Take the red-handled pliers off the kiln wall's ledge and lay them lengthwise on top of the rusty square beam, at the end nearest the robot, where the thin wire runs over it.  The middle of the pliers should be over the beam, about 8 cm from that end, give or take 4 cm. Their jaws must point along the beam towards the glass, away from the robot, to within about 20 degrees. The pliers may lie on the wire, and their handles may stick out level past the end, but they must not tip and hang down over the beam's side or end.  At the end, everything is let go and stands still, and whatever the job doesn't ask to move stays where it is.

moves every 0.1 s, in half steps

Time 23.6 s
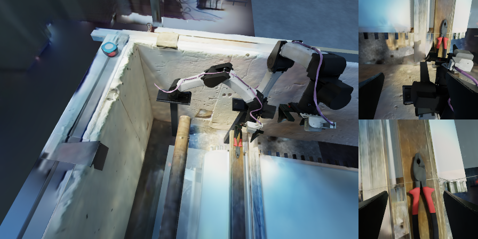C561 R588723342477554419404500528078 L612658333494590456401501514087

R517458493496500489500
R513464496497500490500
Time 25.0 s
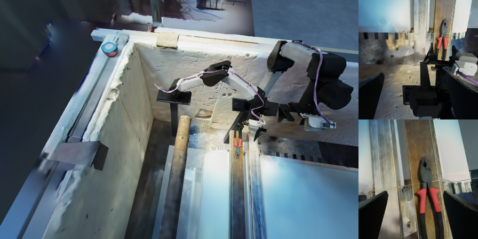C561 R590718341480554418404506527078 L612658333494590456401501514087

R498504501
hold
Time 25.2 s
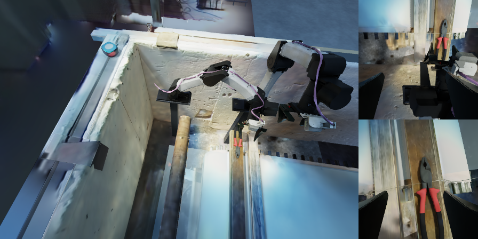C561 R590718341480554418404506527078 L612658333494590456401501514087

R498504501
R498504501
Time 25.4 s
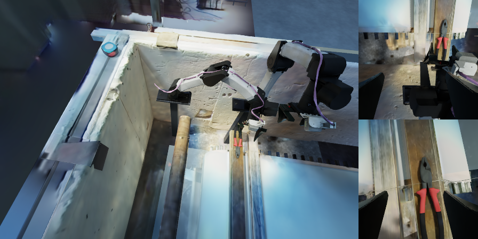C561 R590718341480554418404505527078 L612658333494590456401501514087

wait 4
R498504501
done
